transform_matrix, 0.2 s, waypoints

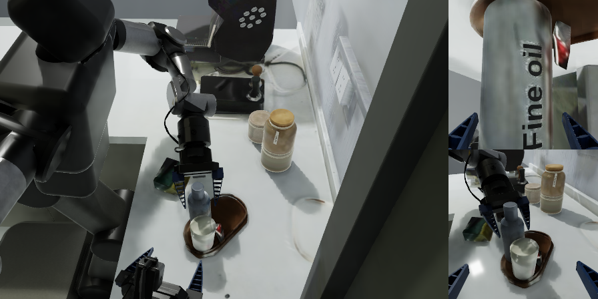R 266 -324 211, 25 93 -26, 97 -26 0, 100. L 300 -104 106, 10 -86 -50, 99 12 0, 75. Camera 373 -691 912, -1 70 -72, 100 2 0
right matrix: 0.069 0.966 0.251 0.266 0.249 -0.260 0.933 -0.324 0.966 -0.002 -0.259 0.211; gripper: 0.100
left matrix: -0.061 0.993 0.103 0.300 0.494 0.120 -0.861 -0.104 -0.867 -0.001 -0.498 0.106; gripper: 0.075

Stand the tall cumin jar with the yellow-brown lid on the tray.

right matrix: 0.069 0.966 0.251 0.267 0.249 -0.260 0.933 -0.324 0.966 -0.002 -0.258 0.211; gripper: 0.101
left matrix: -0.062 0.993 0.102 0.298 0.496 0.120 -0.860 -0.094 -0.866 -0.003 -0.500 0.111; gripper: 0.076
